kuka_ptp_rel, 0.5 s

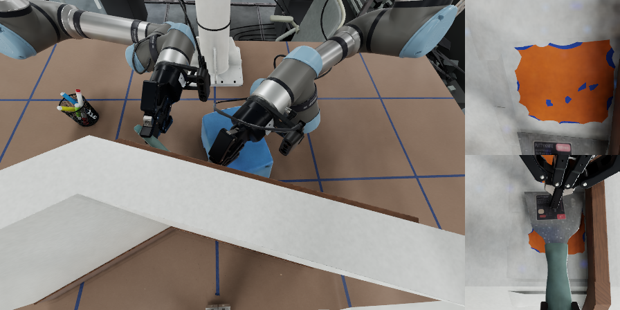R joints 22 -55 98 -68 15 -22, 593 -131 351, 99 -17 1, -1 0 100, 27. L joints -41 -138 -72 -170 -82 -120, 681 -18 350, 69 -69 -21, 15 -15 98, 1. Camera 803 9 703, -41 7 -91, 6 100 5

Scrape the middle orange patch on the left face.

R: PTP_REL {A1 0.33, A2 0.34, A3 -0.66, A4 0.81, A5 0.30, A6 -0.53}
R: GRIP(0.0)
L: PTP_REL {A1 -0.32, A2 -0.36, A3 0.71, A4 -0.34, A5 -0.31, A6 -0.11}
L: GRIP(1.2)
